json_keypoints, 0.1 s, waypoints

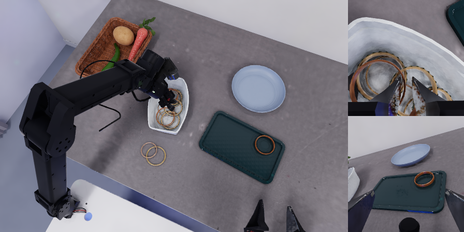R 232 -249 138, 95 27 -18, 20 -93 -32, 88. L 450 136 51, 24 -50 -83, -61 -74 27, 14. Camera 133 -7 784, 33 15 -93, 39 -92 0
{"right": {"points": [118.2, -281.2, 159.9, 221.0, -199.3, 154.9, 242.4, -299.2, 120.6]}, "left": {"points": [421.0, 196.0, 150.4, 439.4, 123.6, 55.0, 460.0, 148.4, 46.0]}}

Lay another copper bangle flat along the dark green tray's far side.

{"left": {"points": [421.1, 196.9, 148.5, 439.8, 125.3, 52.5, 460.4, 150.4, 43.7]}}
